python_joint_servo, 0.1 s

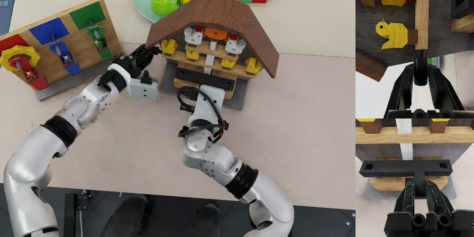R joints -54 -39 46 -10 83 21 -74, 381 -104 89, 86 -15 -48, -17 -99 0, 14. L joints -81 44 -85 34 -5 -7 5, 464 35 123, 79 -57 -23, -26 4 -97, 20. Camera 141 -49 820, 24 2 -97, 7 -100 0
right.servo_j([-0.937, -0.688, 0.795, -0.174, 1.455, 0.371, -1.287])
right.gripper.move(0.014)
left.servo_j([-1.417, 0.760, -1.481, 0.587, -0.082, -0.121, 0.084])
left.gripper.move(0.020)

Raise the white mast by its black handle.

right.servo_j([-0.914, -0.677, 0.809, -0.152, 1.430, 0.352, -1.263])
right.gripper.move(0.000)
left.gripper.move(0.000)
